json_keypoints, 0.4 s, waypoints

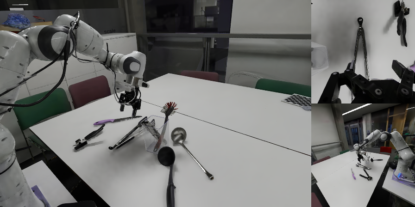R 588 123 145, -37 2 -93, -8 99 6, 88. Camera 28 -656 639, 65 64 -42, 68 -73 -6
{"arm": {"points": [632.4, 119.8, 256.0, 592.3, 69.2, 141.4, 583.3, 176.3, 147.9]}}

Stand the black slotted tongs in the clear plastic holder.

{"arm": {"points": [648.2, 124.8, 247.3, 607.2, 67.7, 136.2, 599.9, 175.0, 135.8]}}
